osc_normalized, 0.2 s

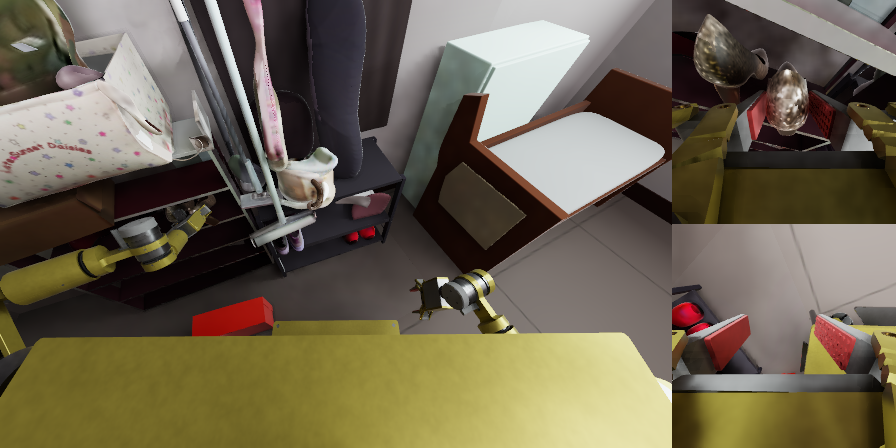R 298 -298 -288, 13 16 -98, -99 3 -13, 71. L 553 491 -63, 78 29 -55, 50 -82 29, 46. Base. Camera 63 -2 596, 55 0 -83, -1 -100 0

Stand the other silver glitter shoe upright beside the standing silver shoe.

[0.000, 0.000, 0.000, 0.000, 0.000, 0.000, -0.73, 0.017, 0.024, 0.001, 0.166, 0.111, -0.094, 1.00, 0.000, 0.000, -0.002]
